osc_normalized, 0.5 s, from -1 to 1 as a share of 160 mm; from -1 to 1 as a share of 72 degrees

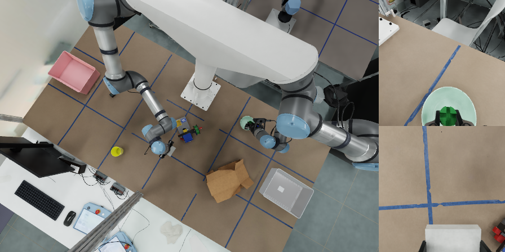R 551 30 113, 1 10 -100, -100 6 0, 78. L 62 477 126, -43 -25 -87, -51 86 0, 26. Camera 445 151 1362, -10 -6 -99, -50 87 0

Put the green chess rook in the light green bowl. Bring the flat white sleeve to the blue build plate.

[0.039, 0.041, 0.002, 0.003, -0.005, -0.020, -0.51, -0.001, -0.002, -0.001, 0.001, -0.002, 0.004, 0.72]
